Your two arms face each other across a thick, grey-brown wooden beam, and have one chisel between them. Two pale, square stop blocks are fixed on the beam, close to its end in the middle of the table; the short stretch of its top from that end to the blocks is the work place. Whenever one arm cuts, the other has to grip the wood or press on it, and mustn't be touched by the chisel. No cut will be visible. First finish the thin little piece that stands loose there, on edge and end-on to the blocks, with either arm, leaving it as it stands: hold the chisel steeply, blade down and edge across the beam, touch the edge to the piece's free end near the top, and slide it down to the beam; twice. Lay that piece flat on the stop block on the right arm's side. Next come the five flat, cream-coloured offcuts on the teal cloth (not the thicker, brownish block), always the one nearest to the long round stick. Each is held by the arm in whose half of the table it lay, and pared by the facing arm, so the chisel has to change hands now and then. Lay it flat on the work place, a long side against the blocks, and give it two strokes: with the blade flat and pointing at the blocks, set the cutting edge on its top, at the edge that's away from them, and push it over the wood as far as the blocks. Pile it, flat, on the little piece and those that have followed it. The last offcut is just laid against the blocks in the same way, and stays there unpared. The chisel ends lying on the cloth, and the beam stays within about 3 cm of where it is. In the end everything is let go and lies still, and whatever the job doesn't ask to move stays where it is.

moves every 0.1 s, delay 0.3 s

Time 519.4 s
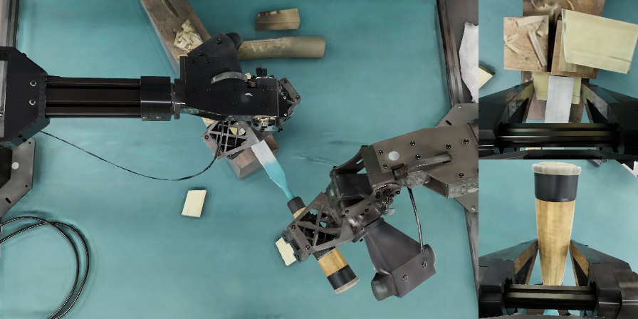C579 R533662249488593466416472454032 L505672294494599512581498559048

R494501502 L496507502
R496501502 L496507502
R498500502 L496506502
R498501502 L496506502
R498500502 L497506502
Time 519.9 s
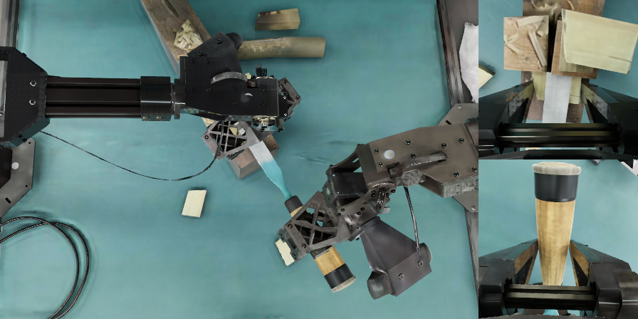C579 R532662249488593466416472454032 L505672294494599512581498559048

R499500502 L496506502
R499500502 L496507502
R499500502 L496507502
R499500502 L496506502
L496506502
L497506502
L497506502
R505496492 L496507502
R511492482 L496507502
R522489474499498500490 L496506502
R532486467497496501490 L496506503
R536488467497495500490 L496506502
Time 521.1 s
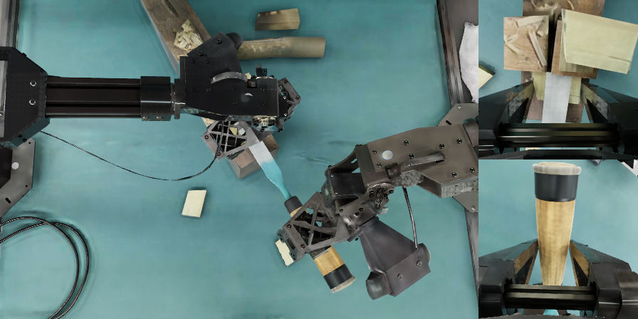C579 R532662249488593466416473454032 L505672294494599512581498559048

R542491474498497499490 L497506502
R545492480499500498490 L497506502
R546492484 L496507502
R533501494500501497490 L499497497
